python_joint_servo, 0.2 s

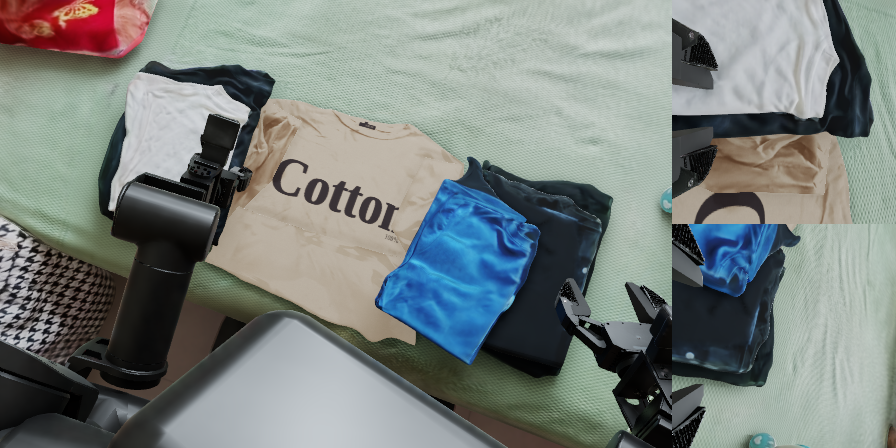R joints 30 -10 -23 -130 0 41 34, 369 -353 162, 78 17 -61, 25 -97 4, 82. L joints 9 6 3 -119 -8 74 -2, 384 327 55, 50 20 -85, 4 -98 -21, 36. Camera 158 23 935, 21 7 -98, 32 -95 0
right.servo_j([0.528, -0.182, -0.408, -2.270, -0.006, 0.713, 0.585])
right.gripper.move(0.082)
left.servo_j([0.165, 0.100, 0.057, -2.077, -0.131, 1.288, -0.041])
left.gripper.move(0.036)

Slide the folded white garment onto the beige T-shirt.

left.servo_j([0.162, 0.096, 0.063, -2.072, -0.128, 1.285, -0.036])
left.gripper.move(0.000)
